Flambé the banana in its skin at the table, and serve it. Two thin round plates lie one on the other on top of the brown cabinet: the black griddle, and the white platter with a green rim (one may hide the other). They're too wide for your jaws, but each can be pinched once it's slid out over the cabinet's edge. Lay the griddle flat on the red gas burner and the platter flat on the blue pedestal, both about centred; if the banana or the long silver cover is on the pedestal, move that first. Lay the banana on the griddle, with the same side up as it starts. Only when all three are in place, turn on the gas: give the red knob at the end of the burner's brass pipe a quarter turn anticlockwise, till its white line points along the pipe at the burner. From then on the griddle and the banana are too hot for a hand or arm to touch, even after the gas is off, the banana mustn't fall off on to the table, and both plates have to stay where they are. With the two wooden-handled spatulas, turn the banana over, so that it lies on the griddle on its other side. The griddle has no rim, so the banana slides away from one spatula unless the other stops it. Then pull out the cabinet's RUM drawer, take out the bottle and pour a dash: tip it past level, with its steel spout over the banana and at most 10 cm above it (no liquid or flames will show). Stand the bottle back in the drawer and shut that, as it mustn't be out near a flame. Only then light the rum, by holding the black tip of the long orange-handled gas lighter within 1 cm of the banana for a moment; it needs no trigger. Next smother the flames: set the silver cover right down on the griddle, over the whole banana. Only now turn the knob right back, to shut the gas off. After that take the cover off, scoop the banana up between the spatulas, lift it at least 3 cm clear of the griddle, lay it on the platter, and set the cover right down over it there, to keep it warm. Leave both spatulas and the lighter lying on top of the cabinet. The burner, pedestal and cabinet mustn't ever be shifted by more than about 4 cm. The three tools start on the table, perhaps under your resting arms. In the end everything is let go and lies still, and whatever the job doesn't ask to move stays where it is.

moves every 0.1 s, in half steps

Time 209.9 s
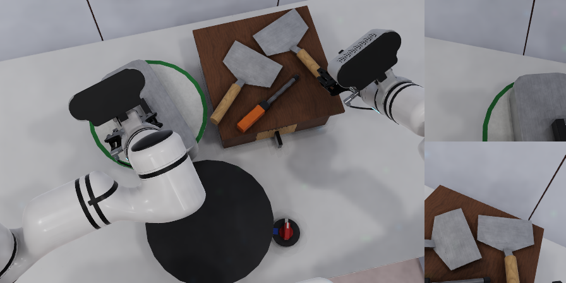C570 R554707361476572565578474557042e615655273 L467706331473585546586499551037e442640272

done
